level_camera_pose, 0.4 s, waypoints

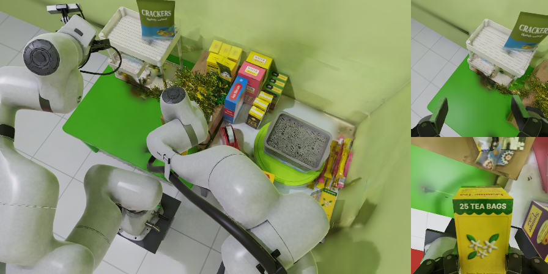R -92 1020 406, -1 100 -2, 99 1 -14, 55. L -365 696 600, -11 71 70, 99 -1 17, 91. Camera 1239, 0 92 39, 100 0 0
R477755352499600498599501486055 L409674400489571570599499517091

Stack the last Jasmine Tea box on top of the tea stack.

R518751338500600500597500478055
